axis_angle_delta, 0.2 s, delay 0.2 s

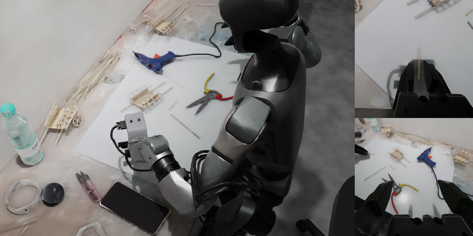R 176 -268 184, 73 36 -58, 42 -91 -3, 82. L 283 113 24, 40 -52 -75, -79 -62 1, 17. Camera -66 621 847, 27 -60 -76, -91 -42 1

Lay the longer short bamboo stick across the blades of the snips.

left position: 0.1 -0.1 -0.8; rotation: 0.38 -0.31 -0.87 0.4; gripper: 1.6
